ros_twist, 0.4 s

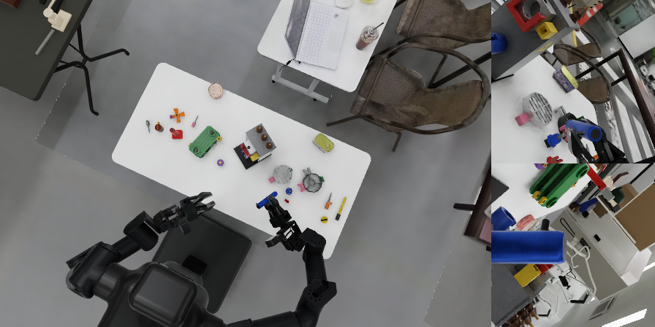R 431 -183 162, 53 84 3, 52 -36 78, 24. L 323 42 210, 76 -59 -28, -64 -59 -49, 38. Camera 423 -72 1383, 9 4 -100, 45 -89 0

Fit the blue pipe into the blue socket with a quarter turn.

right_twist: {linear: {x: -0.015, y: 0.044, z: 0.017}, angular: {x: 0.38, y: 0.57, z: -0.22}}
right_gripper: {position: 0.013}
left_twist: {linear: {x: 0.000, y: 0.000, z: 0.000}, angular: {x: 0.00, y: 0.00, z: 0.00}}
left_gripper: {position: 0.037}
